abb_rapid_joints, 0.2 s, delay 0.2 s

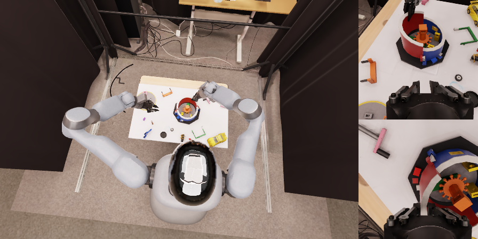R joints 25 75 -98 57 -98 25 25, 610 -15 105, 16 37 -92, -90 43 1, 13. L joints -41 -30 110 -90 -60 3 33, 469 233 170, 18 -54 -82, -95 -31 0, 21. Camera -1 42 1400, 31 2 -95, 10 -99 1
T_ROB_R: MoveAbsJ [24.8,75.3,-98.5,56.9,-98.0,24.9,24.9], vmax, fine, tool0;
T_ROB_R: g_MoveTo 13.5;
T_ROB_L: MoveAbsJ [-40.9,-29.9,109.8,-90.1,-60.1,3.4,32.7], vmax, fine, tool0;
T_ROB_L: g_MoveTo 21.0;

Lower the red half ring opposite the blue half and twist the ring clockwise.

T_ROB_R: MoveAbsJ [23.2,75.0,-96.4,56.2,-100.3,25.4,24.9], vmax, fine, tool0;
T_ROB_R: g_MoveTo 0.0;
T_ROB_L: g_MoveTo 21.9;
